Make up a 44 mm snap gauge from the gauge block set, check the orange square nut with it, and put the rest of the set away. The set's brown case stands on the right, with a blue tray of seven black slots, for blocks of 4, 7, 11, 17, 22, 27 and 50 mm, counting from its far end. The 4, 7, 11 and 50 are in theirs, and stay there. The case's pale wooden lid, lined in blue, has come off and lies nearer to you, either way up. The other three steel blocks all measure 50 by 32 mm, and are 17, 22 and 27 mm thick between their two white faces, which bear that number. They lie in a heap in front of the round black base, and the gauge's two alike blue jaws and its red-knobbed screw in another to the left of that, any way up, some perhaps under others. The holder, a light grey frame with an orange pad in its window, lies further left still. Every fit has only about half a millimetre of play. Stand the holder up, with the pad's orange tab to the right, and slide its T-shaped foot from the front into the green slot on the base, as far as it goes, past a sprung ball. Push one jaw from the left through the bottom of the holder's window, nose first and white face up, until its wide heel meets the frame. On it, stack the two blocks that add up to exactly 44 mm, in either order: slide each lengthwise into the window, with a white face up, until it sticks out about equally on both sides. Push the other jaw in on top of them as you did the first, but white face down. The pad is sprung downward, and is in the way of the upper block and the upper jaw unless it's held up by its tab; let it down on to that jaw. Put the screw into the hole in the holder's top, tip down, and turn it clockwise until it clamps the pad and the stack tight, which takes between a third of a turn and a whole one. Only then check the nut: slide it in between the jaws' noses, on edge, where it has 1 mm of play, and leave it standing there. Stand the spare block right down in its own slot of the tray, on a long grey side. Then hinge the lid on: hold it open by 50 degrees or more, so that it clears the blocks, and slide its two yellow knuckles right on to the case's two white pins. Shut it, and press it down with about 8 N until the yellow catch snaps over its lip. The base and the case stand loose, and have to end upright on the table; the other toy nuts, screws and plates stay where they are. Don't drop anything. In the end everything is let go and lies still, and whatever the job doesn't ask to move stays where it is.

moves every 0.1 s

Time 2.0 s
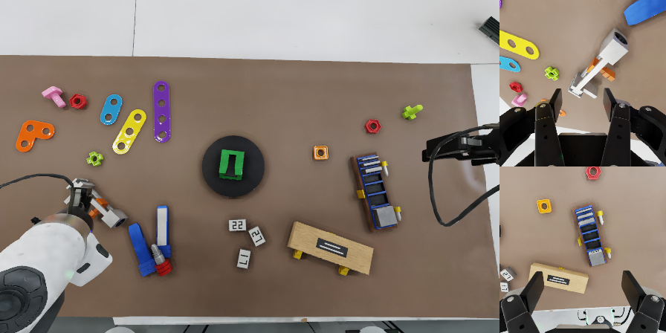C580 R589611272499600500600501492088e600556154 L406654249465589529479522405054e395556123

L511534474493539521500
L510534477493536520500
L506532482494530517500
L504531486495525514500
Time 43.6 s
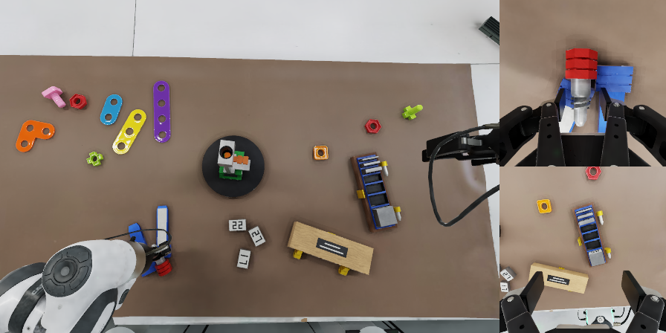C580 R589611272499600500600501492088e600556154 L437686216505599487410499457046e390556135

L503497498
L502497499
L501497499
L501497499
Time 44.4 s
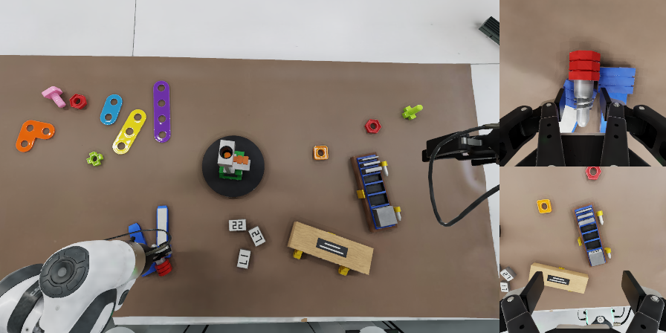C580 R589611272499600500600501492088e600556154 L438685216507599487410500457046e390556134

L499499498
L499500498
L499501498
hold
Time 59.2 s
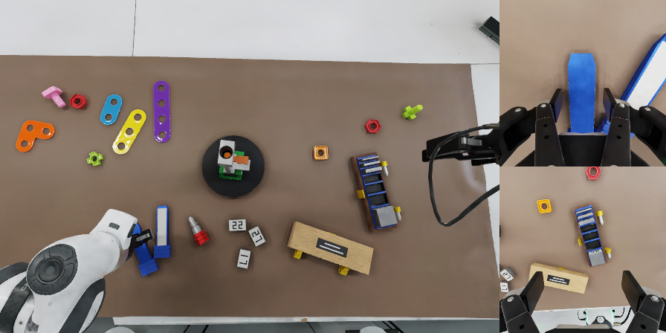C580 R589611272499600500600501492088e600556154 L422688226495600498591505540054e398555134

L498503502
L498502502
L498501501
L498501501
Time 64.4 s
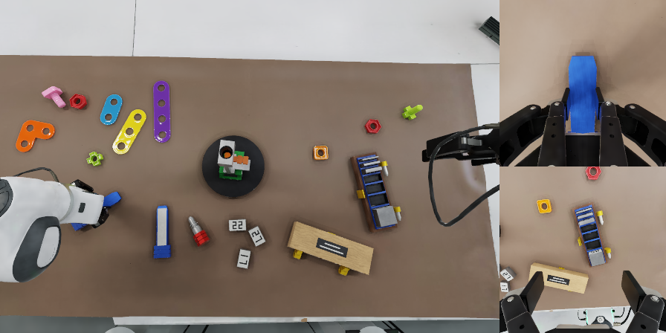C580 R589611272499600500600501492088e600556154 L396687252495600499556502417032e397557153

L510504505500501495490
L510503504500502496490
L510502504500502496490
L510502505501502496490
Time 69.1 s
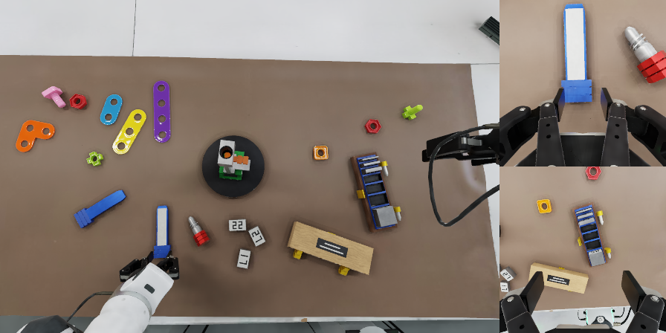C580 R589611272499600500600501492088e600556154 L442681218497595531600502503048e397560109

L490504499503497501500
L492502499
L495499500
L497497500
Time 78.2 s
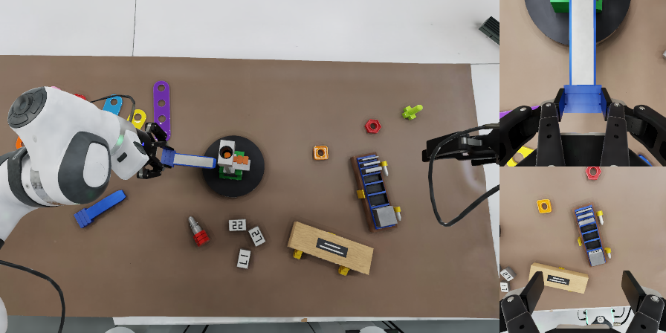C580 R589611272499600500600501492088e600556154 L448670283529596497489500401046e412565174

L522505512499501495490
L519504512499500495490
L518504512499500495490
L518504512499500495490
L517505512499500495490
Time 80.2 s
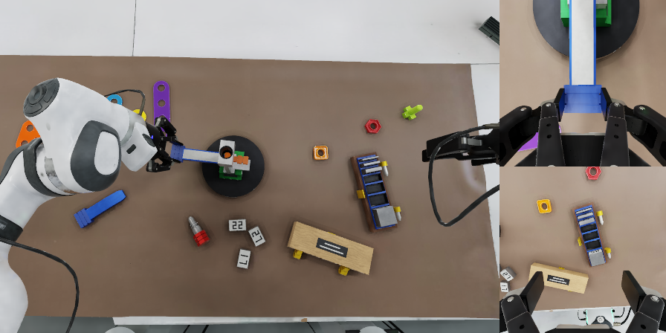C580 R589611272499600500600501492088e600556154 L453671287533594496488500401046e414568178

L499499497
L499501497
L499501497
L499501498
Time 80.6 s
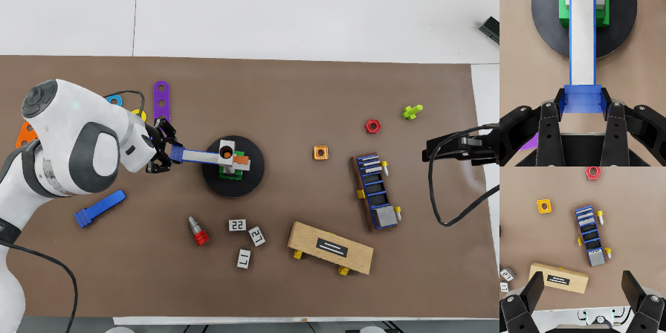C580 R589611272499600500600501492088e600556154 L453671286534594495488499401046e414568178

hold
hold
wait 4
L503501502
L506502501
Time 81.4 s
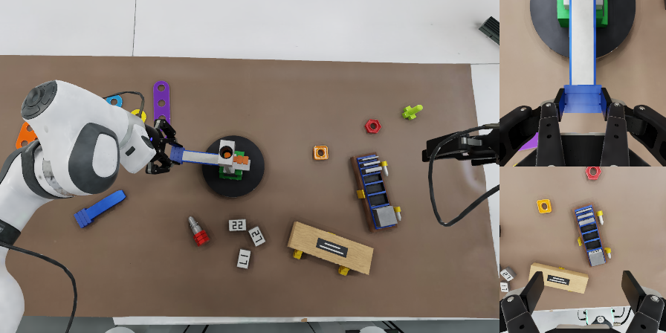C580 R589611272499600500600501492088e600556154 L453671286534594495488499401046e414568177

L507502501
L509502501
L509503501
L508503502
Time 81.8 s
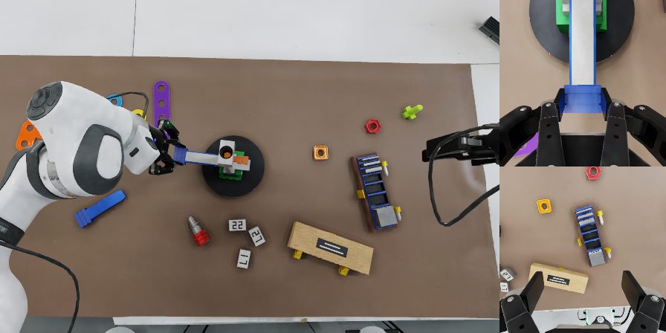C580 R589611272499600500600501492088e600556154 L455671285534594495487500401046e414568177

L509504502
L510504502
L510504502
L511504502500497500490
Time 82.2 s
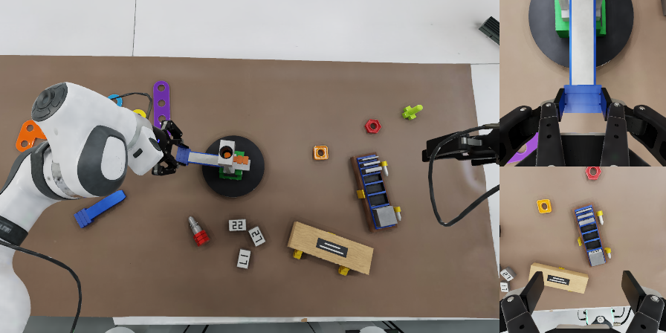C580 R589611272499600500600501492088e600556154 L457671285534594495486500401046e414568177

L511504502500497501490
L511504502500497501490
L512504502500497501490
L512504502500497501490
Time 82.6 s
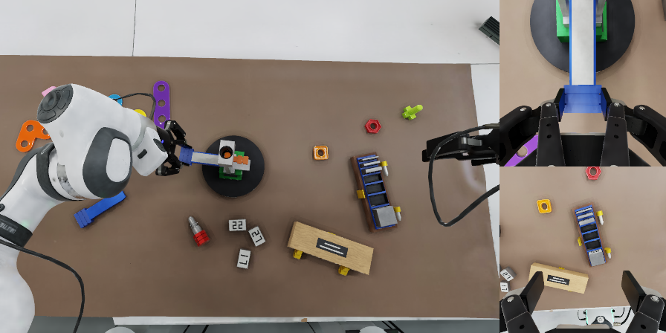C580 R589611272499600500600501492088e600556154 L460671285534594496487501401046e415568177

L512504501
L512505501
L512505501
L511505502
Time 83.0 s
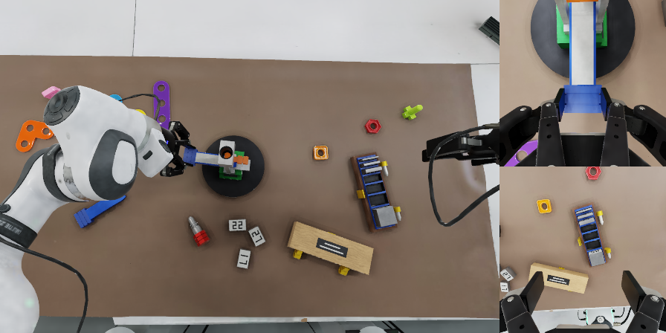C580 R589611272499600500600501492088e600556154 L462671285534594496487501401046e415568177

L512505502
L512505502
L512505502
L512506502
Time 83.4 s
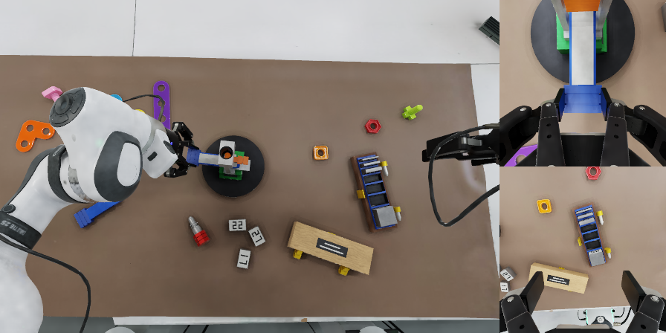C580 R589611272499600500600501492088e600556154 L465671284535594497487501401046e416568177

L513506503
L512506503
L513507503
L513507503
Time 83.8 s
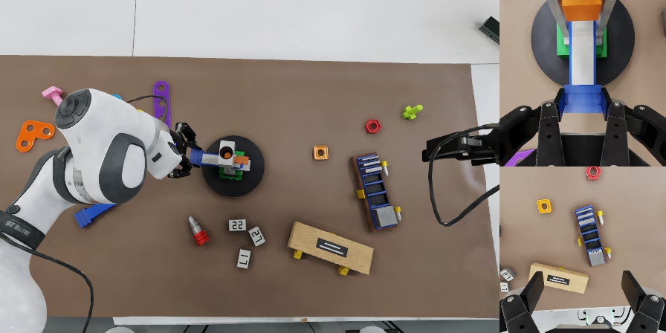C580 R589611272499600500600501492088e600556154 L467671284535594497487501401046e416568177

L513507503
L514508503
L514509503
L514509503
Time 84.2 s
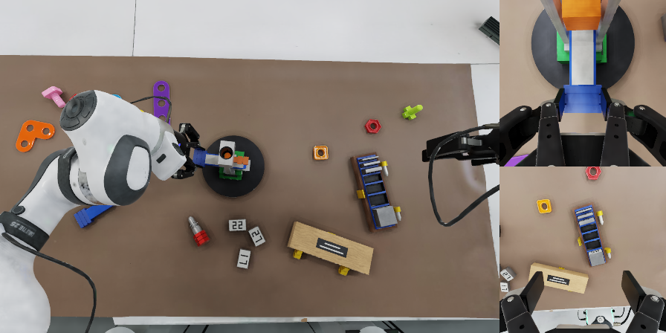C580 R589611272499600500600501492088e600556154 L469671284535594497488502401046e417568176

L514510503
L515510503
L515510504
L515510504
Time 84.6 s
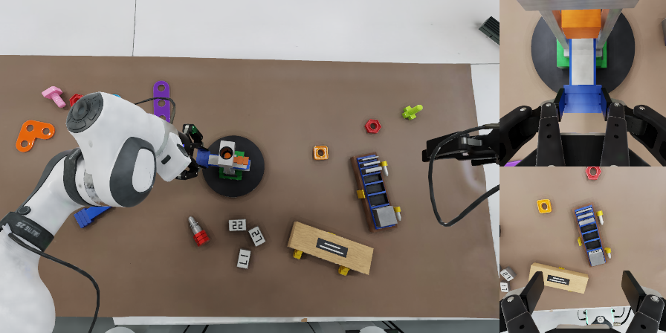C580 R589611272499600500600501492088e600556154 L471671283535594498488502401046e417568176

L516510504
L516510504
L517510504
L517510504
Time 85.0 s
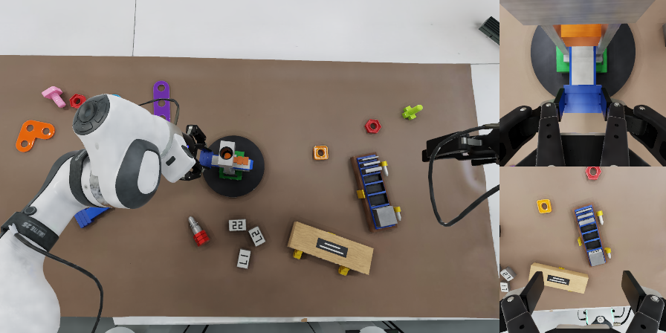C580 R589611272499600500600501492088e600556154 L473671283535594498488502401046e418568176

L517509504
L517509504
L518509504
L517509504
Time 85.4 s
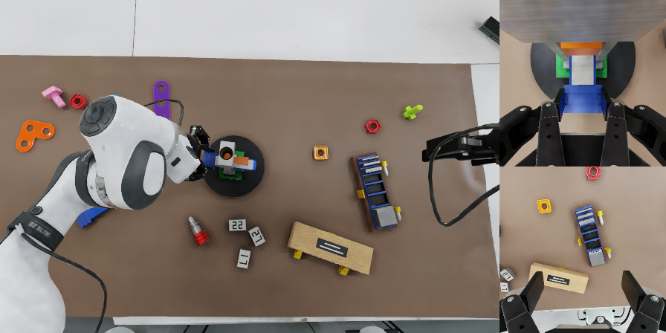C580 R589611272499600500600501492088e600556154 L476672283535594498488502401046e419569177

L518510504
L518510504
L518510504
L518510504
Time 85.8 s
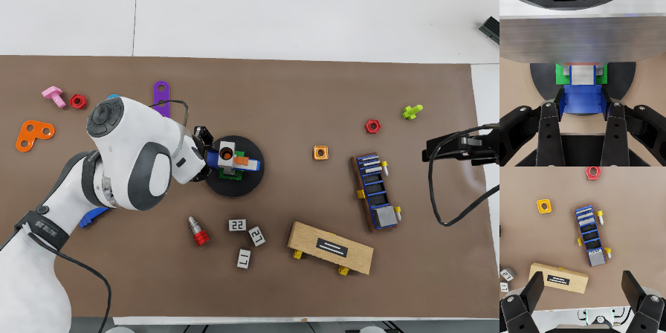C580 R589611272499600500600501492088e600556154 L478672282535594498488502401046e420569177

L518511504
L517511504
L518511504
L518511504
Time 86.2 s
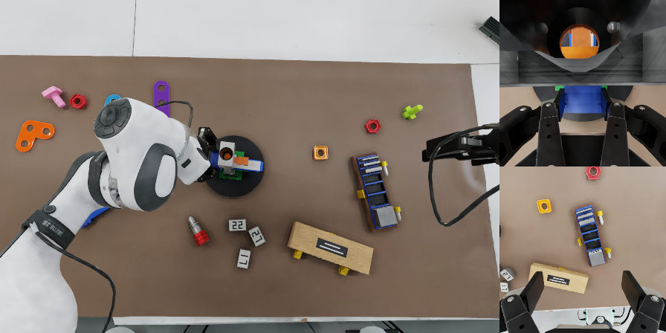C580 R589611272499600500600501492088e600556154 L481673282535594498488502401046e420569177

L517510504
L515510505
L512509505
L511509505
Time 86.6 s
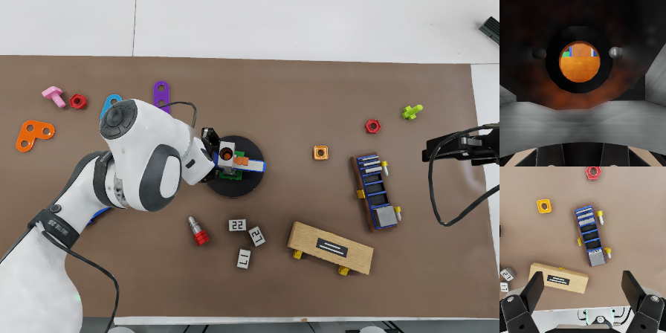C580 R589611272499600500600501492088e600556154 L482673282535594498488502401046e421570178

L510508505498499501490
L509508505498499501490
L508507505
L505505505
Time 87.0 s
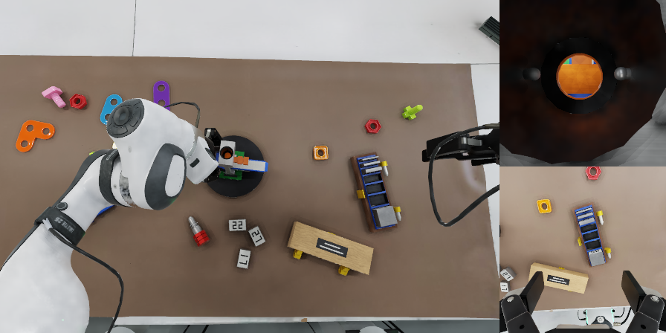C580 R589611272499600500600501492088e600556154 L484674282534594497488501401046e422571179

L500500500
hold
hold
hold
L500500500500500500528
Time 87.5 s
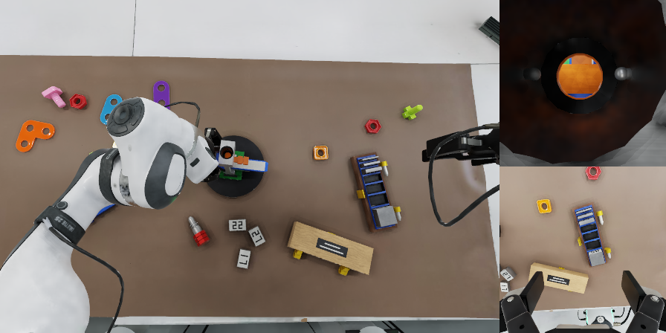C580 R589611272499600500600501492088e600556154 L484674282534594496488500401046e422571179

L500499500500500500528
L500499500500500500528
L499499500500500500521
L497497501500500500509
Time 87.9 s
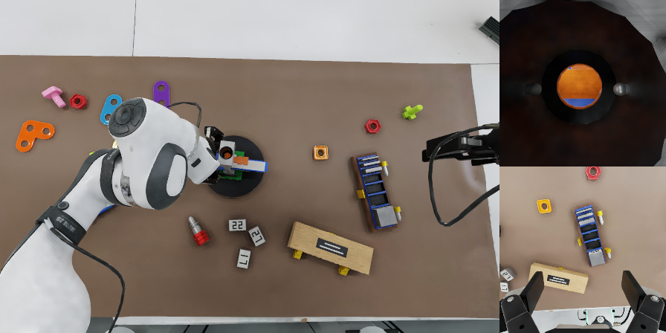C580 R589611272499600500600501492088e600556154 L484674282534594496488500401074e422571179

L495495501
L493489501
L490483500
L487477493500496501500
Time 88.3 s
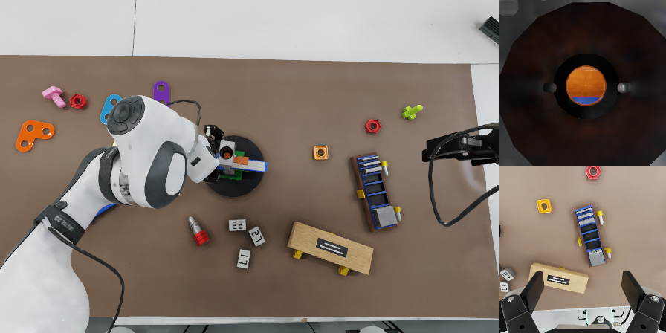C580 R589611272499600500600501492088e600556154 L484672282535594497489501401074e422571178

L484472485500492502500
L482470467500486503500
L479471451500481504500
L477477429500472506500
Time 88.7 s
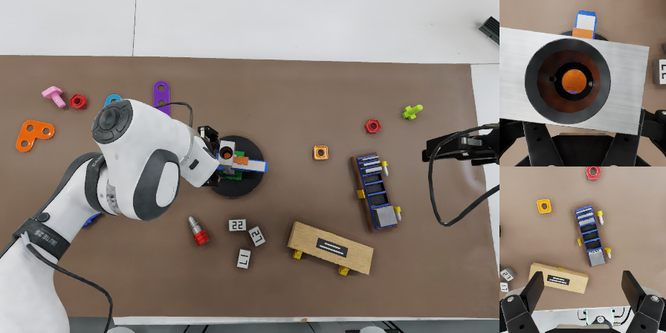C580 R589611272499600500600501492088e600556154 L484665278534594500505499400074e419566171

L476482414502466506500
L479490402503462505500
L480495420503473503500
L482498420503473502500
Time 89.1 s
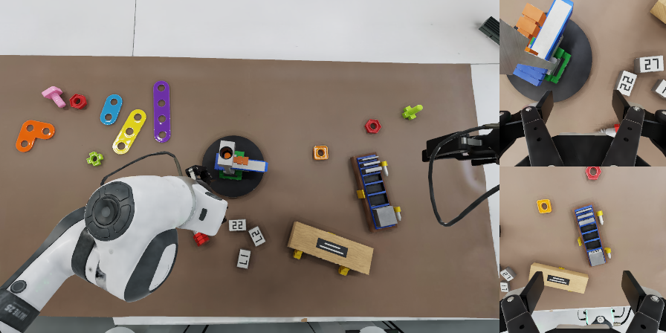C580 R589611272499600500600501492088e600556154 L483661256528595511540498408074e409558153

L482500443504480502500
L489504441505475502500
L492504453505481502500
L496506445506477501500
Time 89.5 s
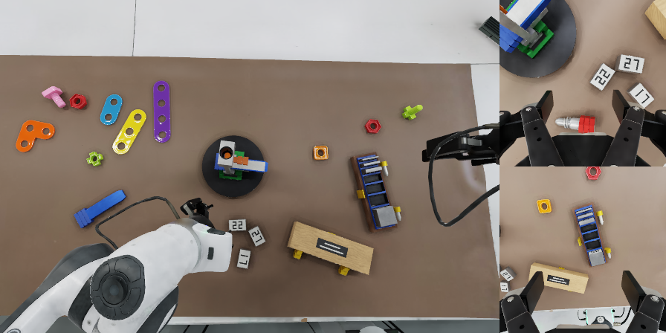C580 R589611272499600500600501492088e600556154 L484662241524596517562499421074e403556143

L493505457506482501500
L497509451507477500500
L494508461507481500500
L500511455507476500500
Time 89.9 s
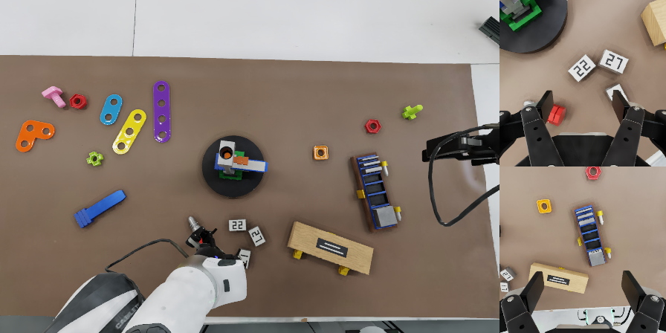C580 R589611272499600500600501492088e600556154 L488665228519595524578500438074e401555135

L497509464507481500500
L504517460508477499500
L509523456509473498500
L510529459510473498500
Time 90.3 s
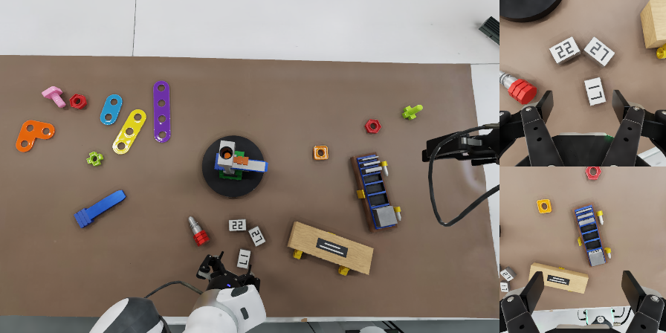C580 R589611272499600500600501492088e600556154 L494670215514594532592499461074e404556130

L510532463509476498500
L504530477508483499500
L500529490506490499500
L496525501504496500500
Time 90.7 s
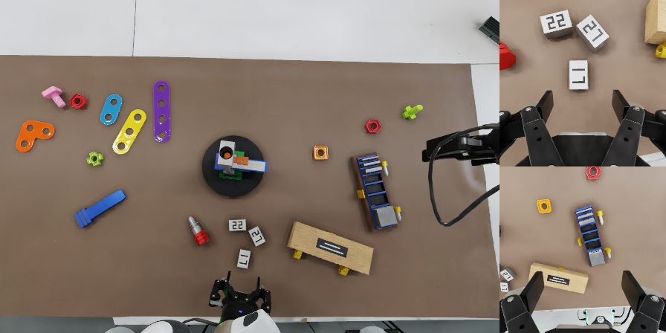C580 R589611272499600500600501492088e600556154 L499676205509591540598500480074e408556127

L494522505
L493517505
L494512503
L494509502
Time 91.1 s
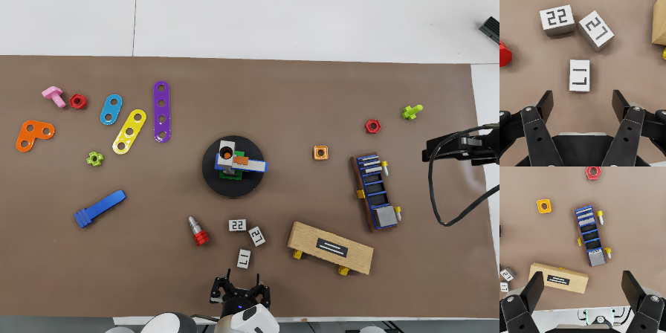C580 R589611272499600500600501492088e600556154 L498679206508591540598499482074e410556130

L495507502502502501500
L495507502502502501500
L495507502502503501500
L495507501501503501500
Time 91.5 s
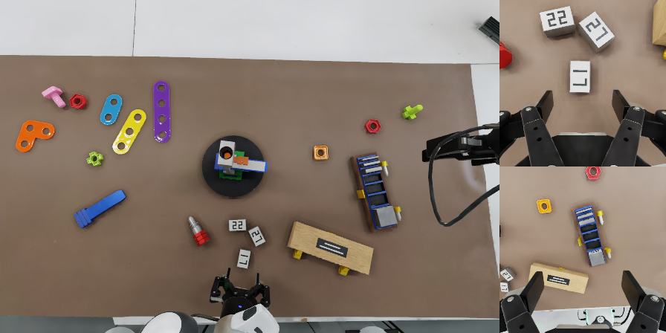C580 R589611272499600500600501492088e600556154 L498680207508591541598499481074e411556130

L495506500
L496504499
L498501500
hold
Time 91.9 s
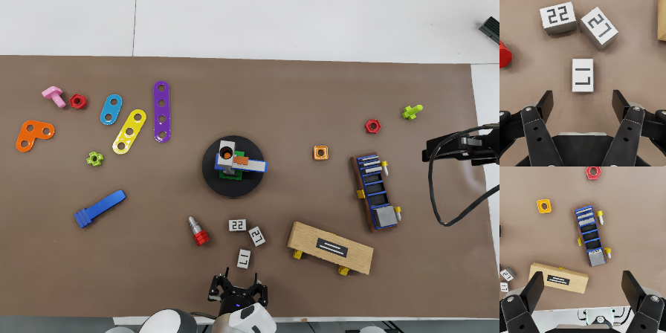C580 R589611272499600500600501492088e600556154 L497682207508591541598500480074e411556131

hold
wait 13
L500500501501499500479
L500502501501499500479
L500507503501499500481
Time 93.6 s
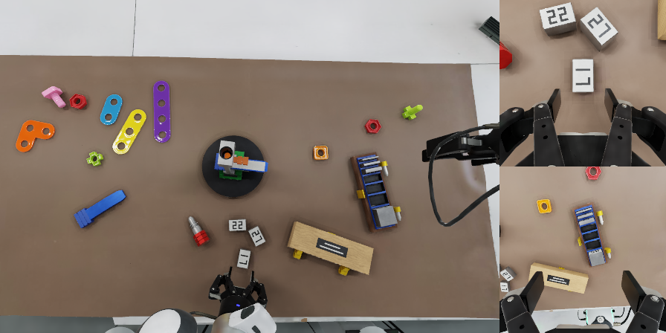C580 R589611272499600500600501492088e600556154 L497681207508591541598501479055e411556131

L501511503
L502517503
L503522501499497499500
L505523499497497499500
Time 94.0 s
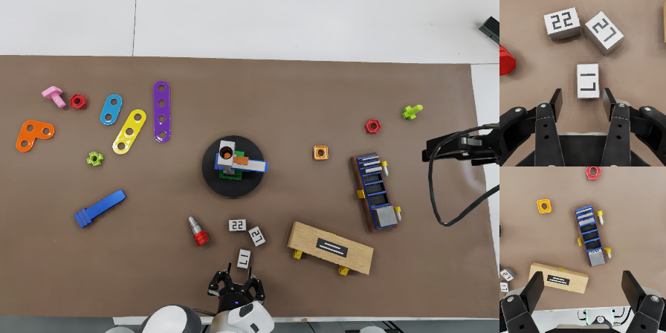C580 R589611272499600500600501492088e600556154 L496684209507589544598503479054e412556133

L506523498497497498500
L508518498497498498500
L509514498497498498500
L508510498497498498500
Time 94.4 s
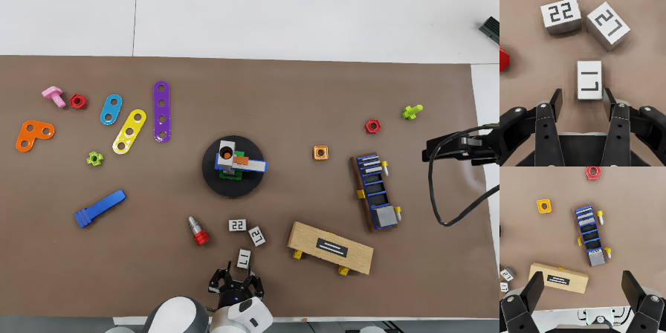C580 R589611272499600500600501492088e600556154 L495687209507590544598502480054e414557137

L508508498497498498500
L507507498498498498500
L507506497498498498500
L507506497498498498500
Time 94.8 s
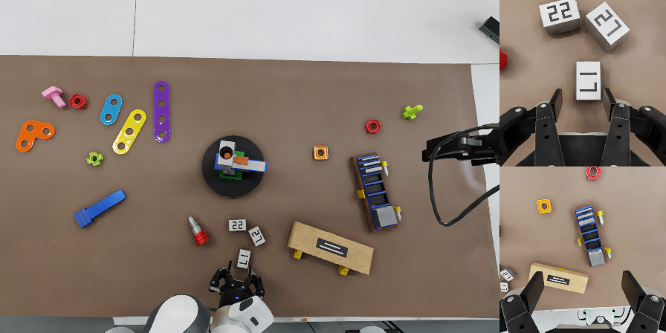C580 R589611272499600500600501492088e600556154 L496688209507590543598502480054e414557138

L506506497498498499500
L504505498
L502503500
hold
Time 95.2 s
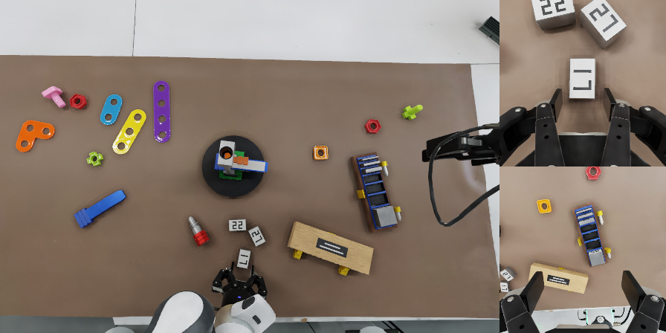C580 R589611272499600500600501492088e600556154 L498689209508591542598500481054e415557141

hold
L498499500
L498499500
L498499500
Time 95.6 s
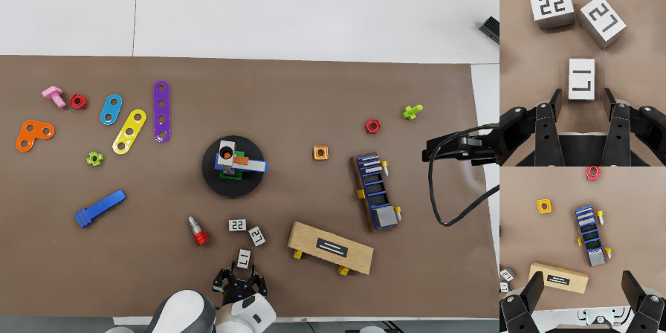C580 R589611272499600500600501492088e600556154 L498689209508591541598500481054e415557142

L498499500
L498498500
L499498500
L499498500
L499498500
L499498500
L499498500
L499498500
L499498500
L499498500
L499498500
L499498500
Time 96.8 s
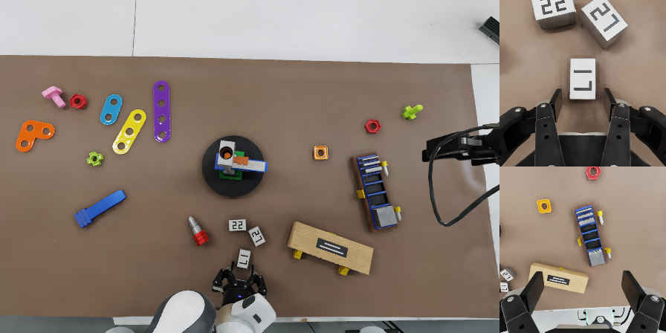C580 R589611272499600500600501492088e600556154 L498690209507591542598500482054e415557141

L499498500500500500460
L499498500500500500460
L499499500500500500460
L499500499500500500463
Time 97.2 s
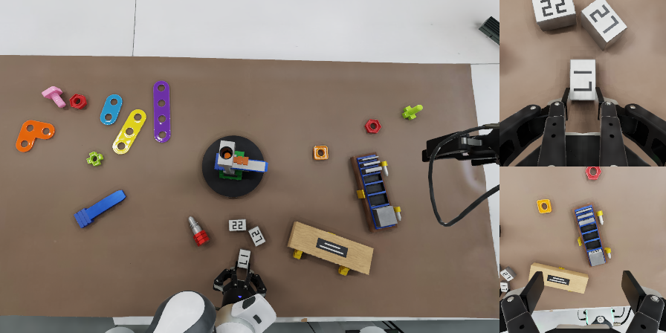C580 R589611272499600500600501492088e600556154 L498689209507590542598501482032e415557141

L499500499500500500468
L499500499500500500468
L499500500500500500468
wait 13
L501498499
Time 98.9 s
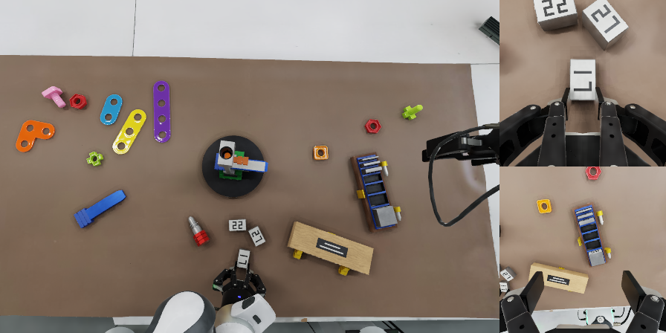C580 R589611272499600500600501492088e600556154 L497689209507590542598501482032e415557141

L501495499
L500489499
L500483500
L499474501
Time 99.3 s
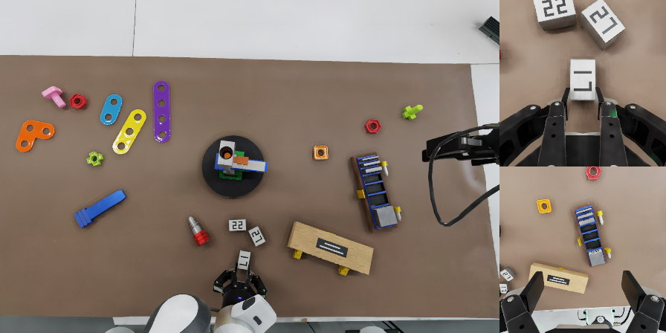C580 R589611272499600500600501492088e600556154 L498687208508591541598500483032e414557138

L499467502
L497461503502502501490
L496458503502503501490
L490459510501507502490
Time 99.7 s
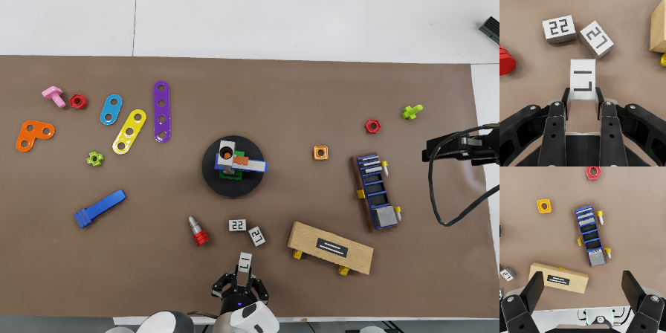C580 R589611272499600500600501492088e600556154 L498676209509591541598499481032e409556129

L485461516499511503490
L477466528498518503490
L472471537496523504490
L466478546496528504490
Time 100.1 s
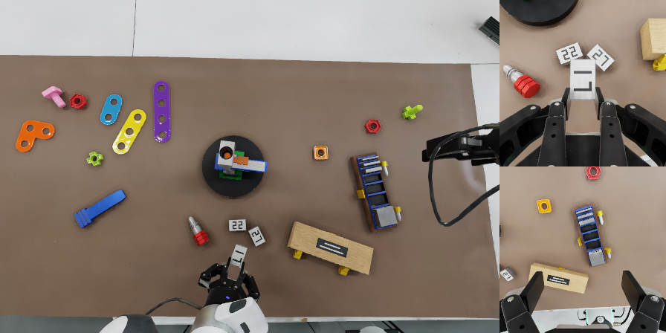C580 R589611272499600500600501492088e600556154 L492663218515591538593500464032e402556124

L473489536496523504490
L473492538496526504490
L483496527497520504490
L482494536497525503490
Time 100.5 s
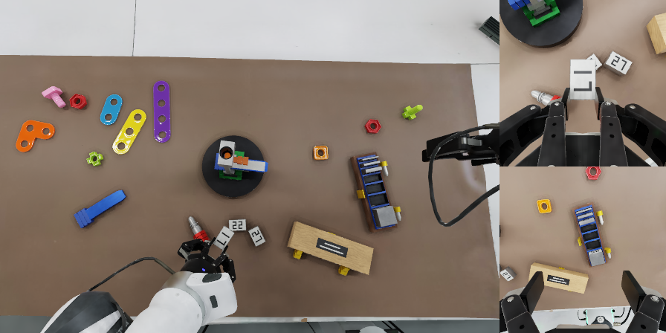C580 R589611272499600500600501492088e600556154 L483659229521593531582501443032e396556128

L487495531497521503490
L483493543497526503490
L488497537497521503490
L488499549497526502490
